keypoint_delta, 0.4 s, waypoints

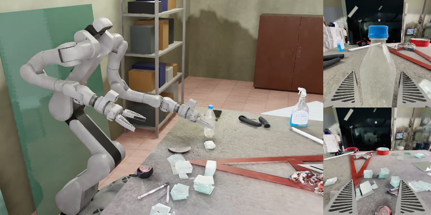R -114 650 1547, 88 36 -31, -34 1 -94, 119. L 331 828 1978, 89 26 -36, -38 0 -93, 119. Camera 916, 0 34 94, 100 0 0

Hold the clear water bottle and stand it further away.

L500500500507500518493500482
